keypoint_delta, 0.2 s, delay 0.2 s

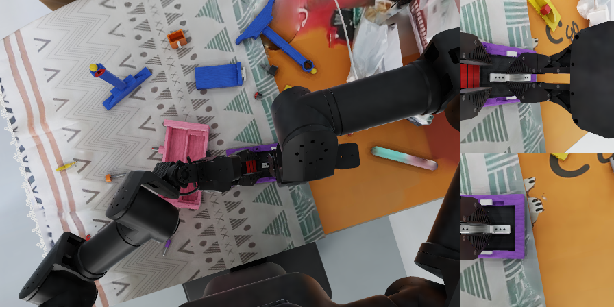R 128 774 -31, -1 100 0, 12 0 -99, 10. L 71 780 -37, 70 71 9, 12 0 -99, 31. Camera 808, 1 100 -1, 100 -1 0

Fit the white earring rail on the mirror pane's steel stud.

R501502501502501492499501512 L500500500496500532504500469
